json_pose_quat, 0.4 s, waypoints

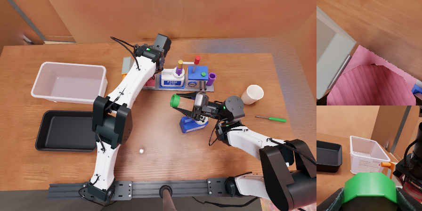R 304 -34 210, 29 96 1, 92 -28 26, 45. L 503 87 115, 42 24 -87, 45 -89 -3, 60. Camera 68 36 801, 35 0 -94, -3 -100 -1
{"right": {"position": [0.304, -0.034, 0.210], "rotation": [0.347, -0.504, -0.489, -0.622], "gripper": 0.045}, "left": {"position": [0.503, 0.087, 0.115], "rotation": [0.071, -0.942, -0.220, -0.241], "gripper": 0.060}}

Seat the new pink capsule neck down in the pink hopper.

{"right": {"gripper": 0.000}, "left": {"position": [0.502, 0.087, 0.125], "rotation": [0.068, -0.941, -0.217, -0.249], "gripper": 0.020}}
